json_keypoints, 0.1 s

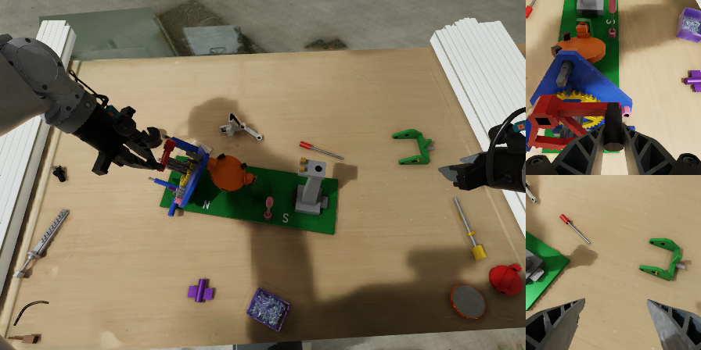R 371 -360 235, 54 19 -82, 34 -94 0, 50. L 425 227 197, -13 -49 -86, -98 20 3, 14. Camera 101 15 757, 46 -2 -89, -5 -100 0
{"right": {"points": [305.9, -382.8, 333.0, 359.0, -327.1, 234.5, 382.5, -392.9, 234.8]}, "left": {"points": [439.7, 286.2, 300.6, 408.0, 230.3, 197.9, 441.0, 223.5, 196.9]}}

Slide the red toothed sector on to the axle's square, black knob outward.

{"right": {"points": [305.8, -382.7, 333.0, 358.9, -327.0, 234.5, 382.3, -392.8, 234.7]}, "left": {"points": [438.5, 284.8, 297.5, 413.2, 227.7, 194.5, 432.8, 223.7, 193.9]}}
